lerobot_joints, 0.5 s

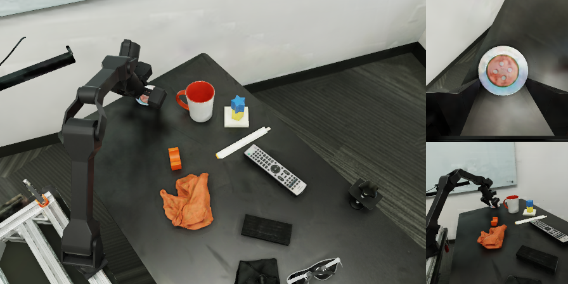R joints 41 137 111 -45 5 17, 415 343 17, 31 15 -94, 41 -91 -1, 79. Camera 78 -380 936, 36 40 -84, 75 -67 0
{"j1.pos": 41.4, "j2.pos": 136.5, "j3.pos": 111.4, "j4.pos": -45.5, "j5.pos": 5.5, "j6.pos": 16.6, "grip.pos": 92}

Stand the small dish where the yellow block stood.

{"j1.pos": 38.9, "j2.pos": 125.4, "j3.pos": 104.8, "j4.pos": -50.5, "j5.pos": 5.7, "j6.pos": 17.5, "grip.pos": 77}
